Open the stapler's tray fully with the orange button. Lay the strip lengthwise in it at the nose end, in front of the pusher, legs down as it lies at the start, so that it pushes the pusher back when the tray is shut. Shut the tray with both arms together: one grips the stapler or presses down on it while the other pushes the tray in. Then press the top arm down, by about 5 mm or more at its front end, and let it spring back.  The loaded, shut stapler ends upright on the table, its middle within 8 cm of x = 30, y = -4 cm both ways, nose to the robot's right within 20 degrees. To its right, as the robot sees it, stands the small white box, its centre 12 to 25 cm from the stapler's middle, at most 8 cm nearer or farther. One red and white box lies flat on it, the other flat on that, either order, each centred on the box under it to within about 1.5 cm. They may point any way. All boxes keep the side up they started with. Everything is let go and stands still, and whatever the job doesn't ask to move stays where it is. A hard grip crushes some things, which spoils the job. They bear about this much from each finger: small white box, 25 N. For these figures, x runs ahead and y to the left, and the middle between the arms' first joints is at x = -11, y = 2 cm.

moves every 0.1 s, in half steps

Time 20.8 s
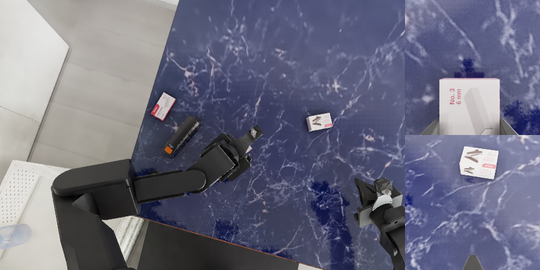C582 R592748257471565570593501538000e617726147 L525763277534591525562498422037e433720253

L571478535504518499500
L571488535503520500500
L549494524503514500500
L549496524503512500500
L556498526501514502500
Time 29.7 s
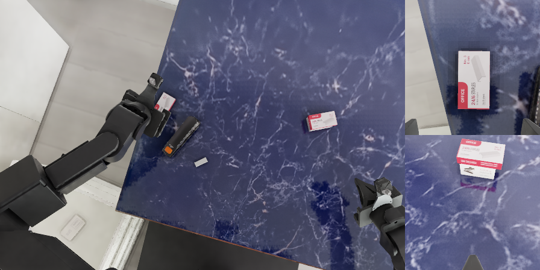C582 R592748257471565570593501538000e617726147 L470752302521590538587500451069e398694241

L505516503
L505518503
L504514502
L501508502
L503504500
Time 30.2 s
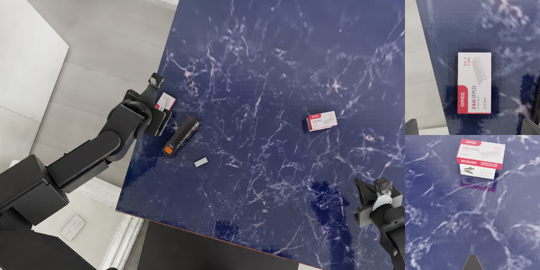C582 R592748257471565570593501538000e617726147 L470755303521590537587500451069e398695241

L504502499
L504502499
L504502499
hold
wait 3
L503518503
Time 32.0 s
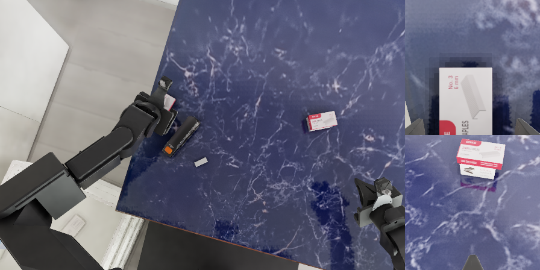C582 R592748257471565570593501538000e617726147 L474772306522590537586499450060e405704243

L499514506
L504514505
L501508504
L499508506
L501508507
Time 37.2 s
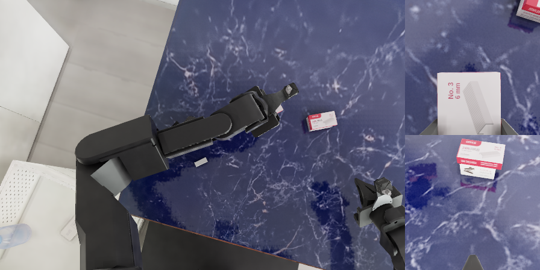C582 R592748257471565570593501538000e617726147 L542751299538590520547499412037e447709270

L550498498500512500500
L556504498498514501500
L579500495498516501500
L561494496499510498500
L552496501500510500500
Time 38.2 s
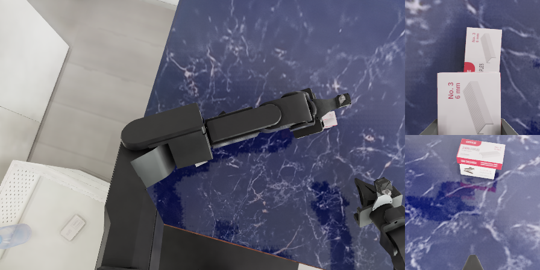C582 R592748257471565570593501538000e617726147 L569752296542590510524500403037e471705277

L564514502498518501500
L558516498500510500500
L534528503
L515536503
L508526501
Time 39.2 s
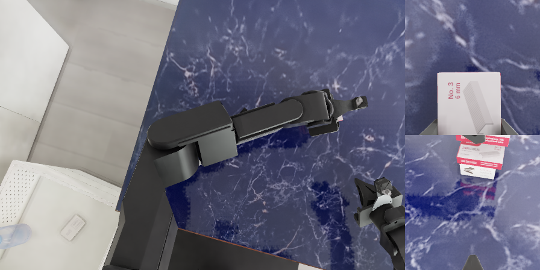C582 R592748257471565570593501538000e617726147 L580759298543590508518500402037e483703277

L501522492
L502522493
L504518492
L502512493
L504508492
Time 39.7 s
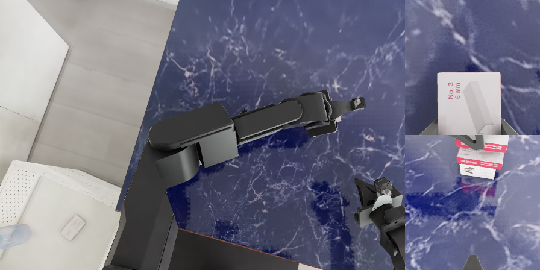C582 R592748257471565570593501538000e617726147 L580761297543590508518500402037e484704276

L502508493
L502506493
L502506493
L502506493
L502504496
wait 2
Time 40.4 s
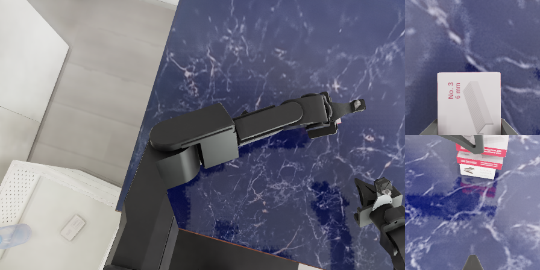C582 R592748257471565570593501538000e617726147 L580762297543590507518500402037e484705276

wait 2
L496510498
L493520498
L492518496498500501540
L492512499498498501540
L495502504500498500530
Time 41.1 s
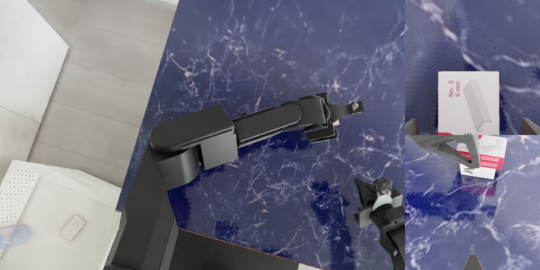C582 R592748257471565570593501538000e617726147 L580765296543590507517500401072e484705275

L494500502500500500510
L494502502
L494502505
L495500504
L494502502
L494468502
L494436502
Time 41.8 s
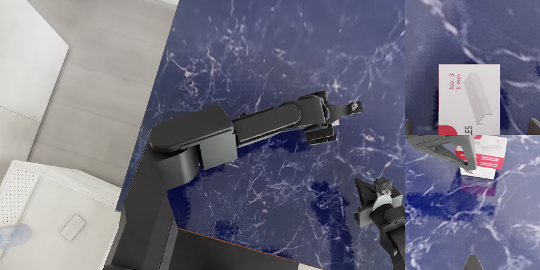C582 R592748257471565570593501538000e617726147 L578764295540591507518499402077e482706275

L476426496502496496496
L460432489504494492500
L443444485504494492500
L435462481504492492491
L436478467502490493494
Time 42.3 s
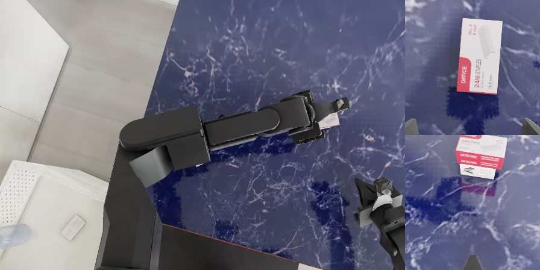C582 R592748257471565570593501538000e617726147 L566752294543590513526501404067e468706276

L432484465502488493495
L460484476502494493500
L459484479502496493494
L448482481503492495494
L427486475503488495495
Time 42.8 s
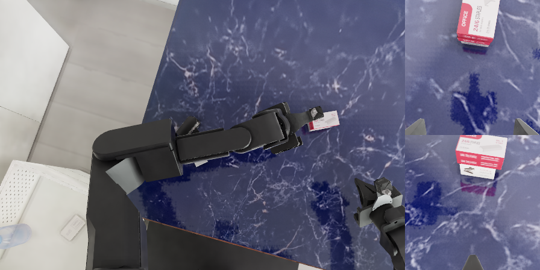C582 R592748257471565570593501538000e617726147 L552750289544588518535502406058e453711271

L449494482502492496500e446516472
L458490478501496494494e451514473
L451482478504492492494
L427486478505488493494
L448494484500492497500
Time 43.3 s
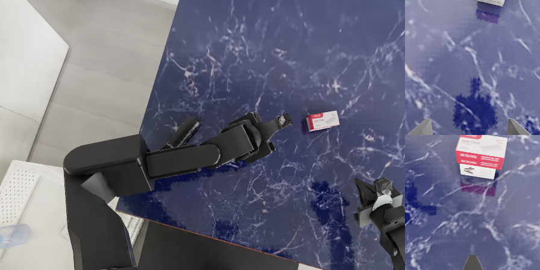C582 R592748257471565570593501538000e617726147 L538750285545586523543502410050e439713264

L456488482502494496491
L452482480504490492492
L426488476503488495500
L447496479502494499500
L456486485503494495494
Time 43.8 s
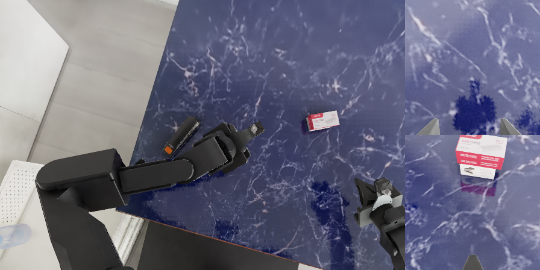C582 R592748257471565570593501538000e617726147 L524749280545585528550502414039e425713256

L450482484504490492494
L421490477502486496495
L446496482502492499500
L458488483503494497494
L450484484505490493494
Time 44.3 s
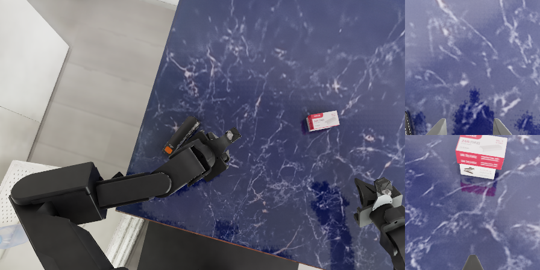C582 R592748257471565570593501538000e617726147 L511747277546582534558502419029e414709248

L424488477503488495495e430472441
L445496481502492499500
L455488483502492496494
L451486481503492495494
L422488479503488497494
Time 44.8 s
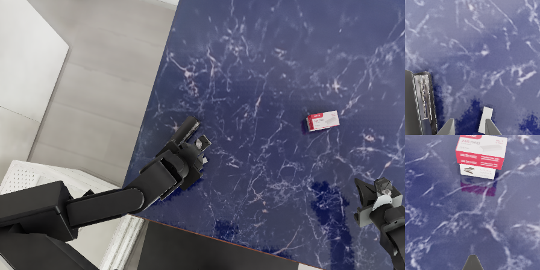C582 R592748257471565570593501538000e617726147 L496746273545580541565502424019e401702237

L447498479499492498500
L453492481500492497491
L449486482502490493493
L423492473500488500500
L448494484501492502500
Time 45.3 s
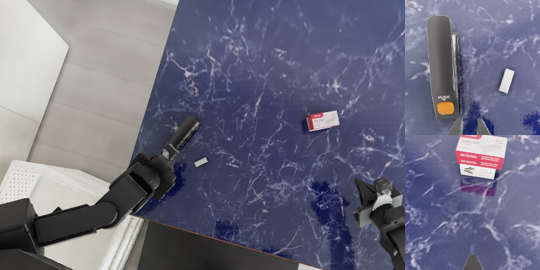C582 R592748257471565570593501538000e617726147 L481746269542579546572502431009e390689229

L457496486500492497495
L454500486502488493495
L435506484500488500500e473440473
L453504487499492498500
L478510502
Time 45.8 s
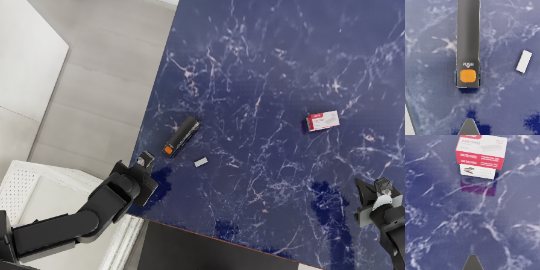C582 R592748257471565570593501538000e617726147 L471746265541576550577500437000e385679224

L493520511
L501522517
L504520515
L506516513
L504508515
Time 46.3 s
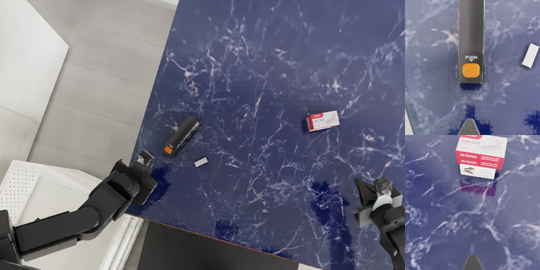C582 R592748257471565570593501538000e617726147 L470751266541577549578499437000e385681224

L507508512
L510508512
L511512514
L509508514
L506504508
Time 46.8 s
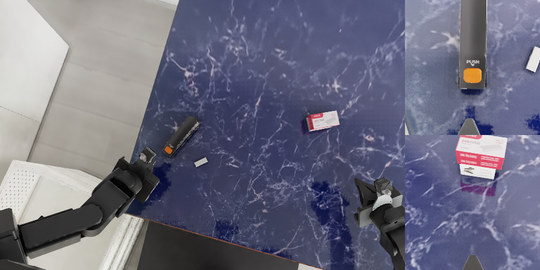C582 R592748257471565570593501538000e617726147 L471753268541577549578499437000e386684224

L505500506
L507498505
L507498505
L507498505
L505498506
L501500504
hold
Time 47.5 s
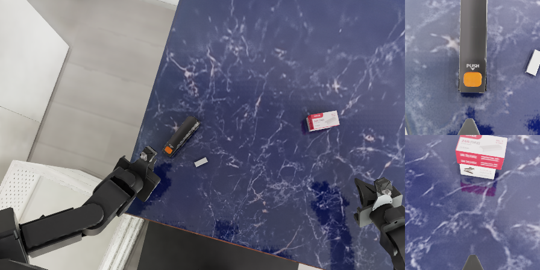C582 R592748257471565570593501538000e617726147 L472753269541576550578499437000e387685224

hold
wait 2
L512520511
L522540521
L519534520
L511530517
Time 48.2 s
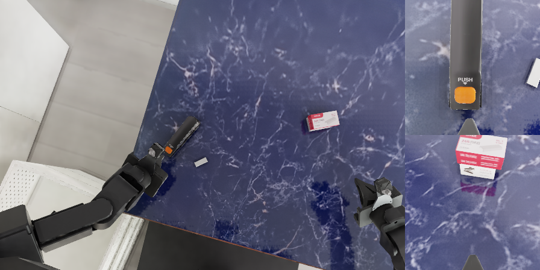C582 R592748257471565570593501538000e617726147 L476758271542576550578498437000e389692224

L506528516
L510528515
L509524511
L505518512
L505514512
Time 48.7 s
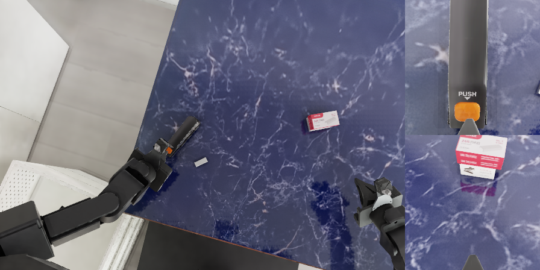C582 R592748257471565570593501538000e617726147 L478764274541576550578499437000e392697225

L504514507
L504512507
L504512507
L504510507
L502510506
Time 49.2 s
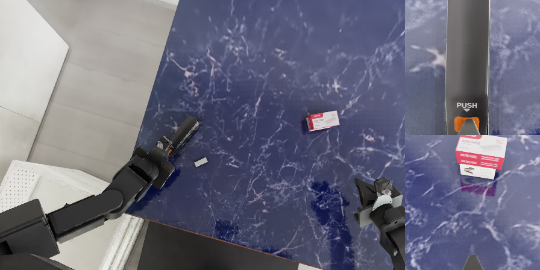C582 R592748257471565570593501538000e617726147 L479766276541576550578499437000e394700226

L501508504
L500506503
L497506500
L496506498
L496506498
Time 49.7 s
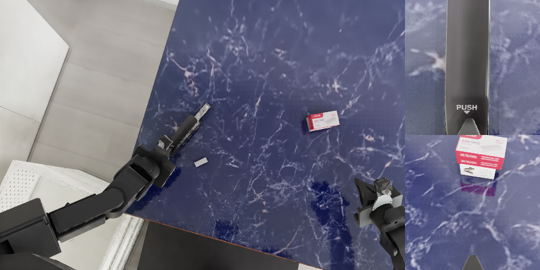C582 R592748257471565570593501538000e617726147 L479766277542576550578499437000e394700226

L496506498
L497506497
L496504498
L494478484
L491450471
L508442472494510508508
L524452475486520517508
L537458495485522520513
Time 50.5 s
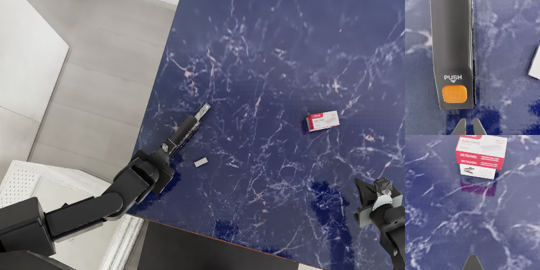C582 R592748257471565570593501538000e617726147 L478762271533586539574502433007e394697229

L545456504487522519509
L551462496484524518512
L553464495483524520508
L552464501485522520512
L552468501484522518508
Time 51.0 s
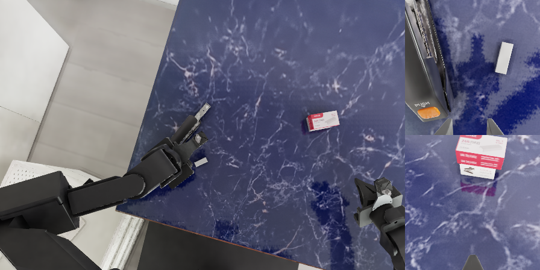C582 R592748257471565570593501538000e617726147 L488755270518597518559504419024e404701243

L546478499483522520512
L540482501482522522509
L537490501484520521511e560478585
L543494501484518518507e565442607
L522508505493512514500
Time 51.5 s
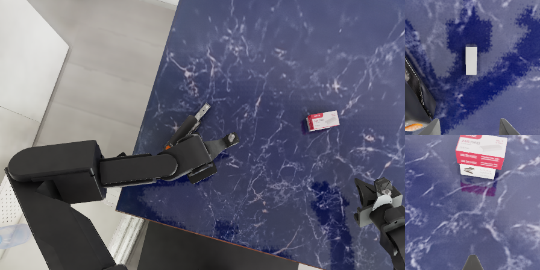C582 R592748257471565570593501538000e617726147 L498752270502600501543500410039e418699262

L512518505501504504500
L500530490e507490512
L500528487e510480518
L498514494
L502500506
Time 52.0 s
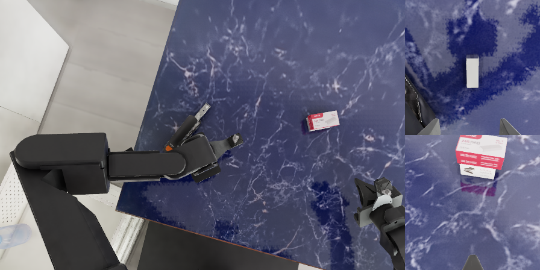C582 R592748257471565570593501538000e617726147 L499758269500600501542501409039e422695267

L503506497e508480516
L503510495e509476521
L500510500
L502506499
L501504494
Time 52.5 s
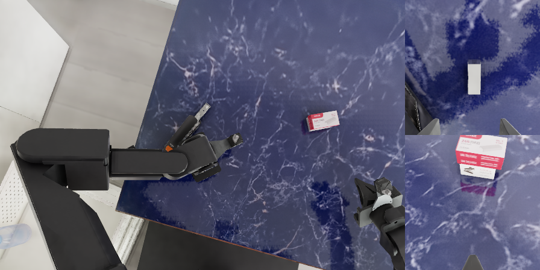C582 R592748257471565570593501538000e617726147 L499760270500600501543501410039e424693270

L501500494e504488507
L501498494e502488509
L500494500
L504494499
L503496497
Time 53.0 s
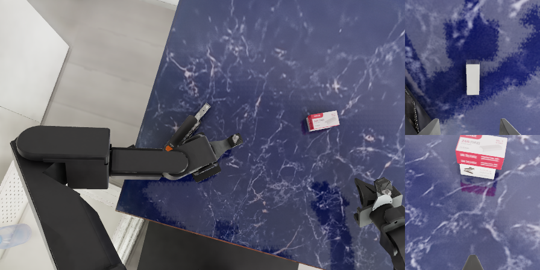C582 R592748257471565570593501538000e617726147 L499761269500600501543500410039e424692270

L502498496
hold
L502520496
L503540497499498498500
L503552497
L496556493e519514505
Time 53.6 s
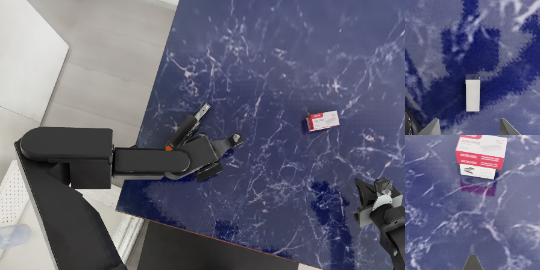C582 R592748257471565570593501538000e617726147 L501765270503600501544500410039e425693270

L495548494e519508507
L495532497
L498524504
L500522503
L498522501
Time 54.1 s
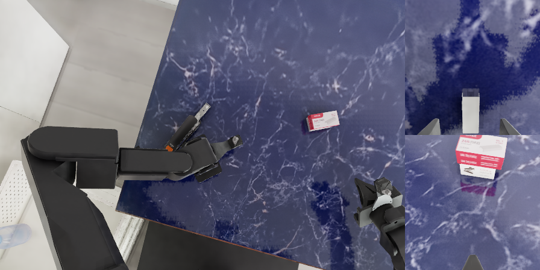C582 R592748257471565570593501538000e617726147 L501772270502600501544500410039e428695271

L497522500
L496522495
L498522494
L498522494
L498518494
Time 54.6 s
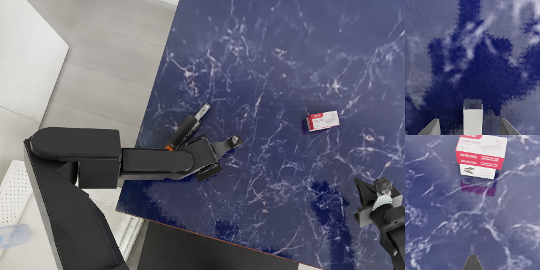C582 R592748257471565570593501538000e617726147 L501775270502600501544500410039e429696271

L496512495
L496508495
L498508494
L499506496e507498505
Le507496505
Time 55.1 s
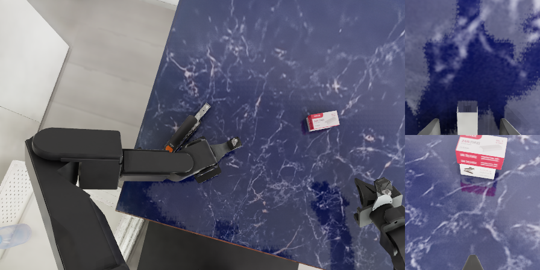C582 R592748257471565570593501538000e617726147 L500777269502600500543499410039e429697271

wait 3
L498498504
L498494504
L497494505
L499494506
L498496504
L498496504
L498496504
L498494504
L498494504
L499496506
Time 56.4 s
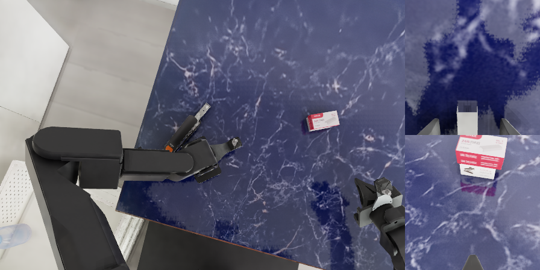C582 R592748257471565570593501538000e617726147 L500777269501600500543500410039e429696271

hold
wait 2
L498500501500500500495
L497500500498500501495
L497500500500500503492
L498500501501500502492
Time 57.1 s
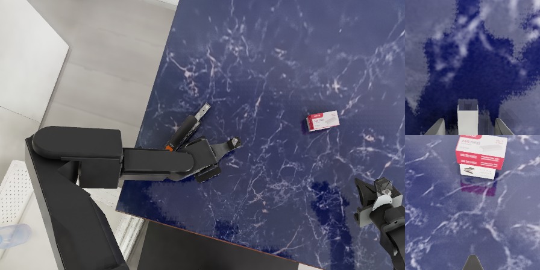C582 R592748257471565570593501538000e617726147 L500777269501600499543499410030e429696271

L500500500500500500492
L500500500500500500492
L501500502500500500492
L500500500500500500492
L501500502502500499492
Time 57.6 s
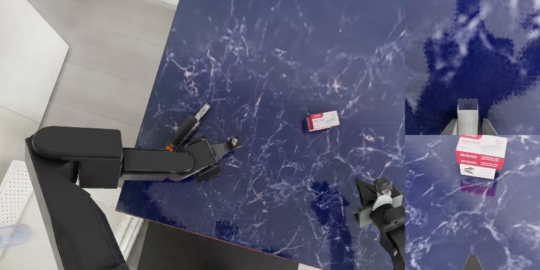C582 R592748257471565570593501538000e617726147 L500777269501600499543499410014e429696271

L502500499500500500494
L500500500500500500495
L500500500500500500495
L500500500500500500495
L502500499500500500495
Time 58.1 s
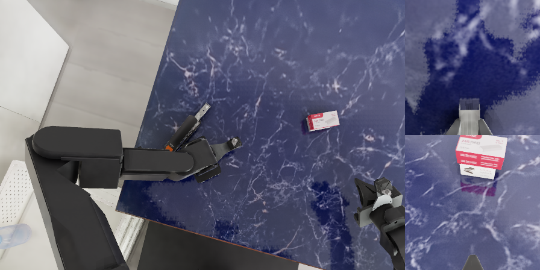C582 R592748257471565570593501538000e617726147 L500777269501600499543499410011e429695271

L500470500500500500506
L502442499
L504406505
L505388506
L509392524502498496500
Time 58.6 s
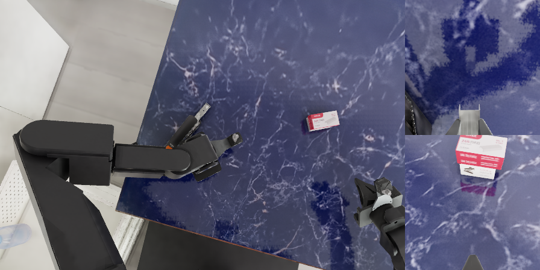C582 R592748257471565570593501538000e617726147 L499760270499600499544499410011e426688273

L509402539502496496500
L510432562505482496500e502440522
L506456573503470497500e508446522
L499480552503480503500
L501498554501480502500
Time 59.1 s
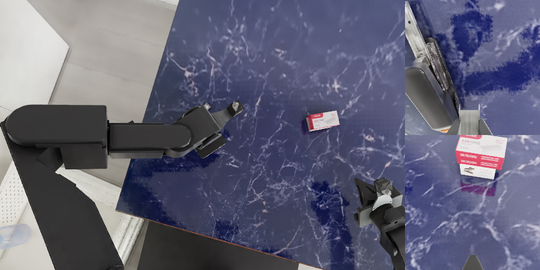C582 R592748257471565570593501538000e617726147 L500747283500600500557500418011e427677277

L510502562500478500500
L512502568502476499500e525480518
L511510566500472500500e529484520
L506512576503468503500
L508532563500478500500
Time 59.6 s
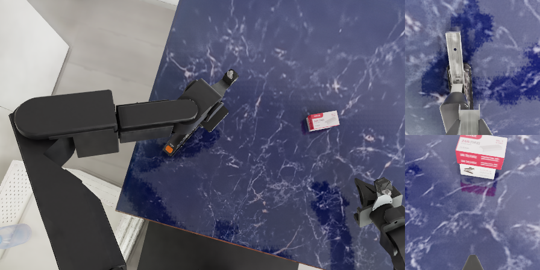C582 R592748257471565570593501538000e617726147 L501749298500600501574500433011e431676280

L510542549500492500500
L504534523
L503540503
L505542496e517510504
L505546493e518512503
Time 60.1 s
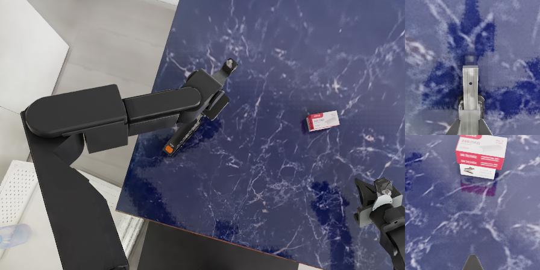C582 R592748257471565570593501538000e617726147 L502757304501600502576500435011e434678281

L502534493
L506526498
L506526495
L505528493
L504526492
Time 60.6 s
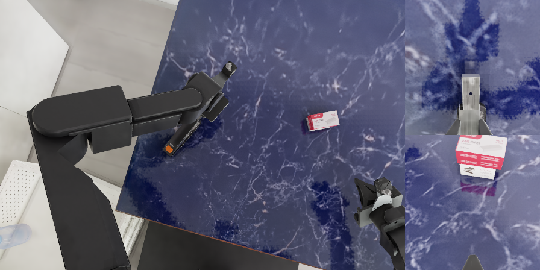C582 R592748257471565570593501538000e617726147 L502761304501600501576500435011e436680281

L505522493
L504522492
L506522492
L504520492
L505514493
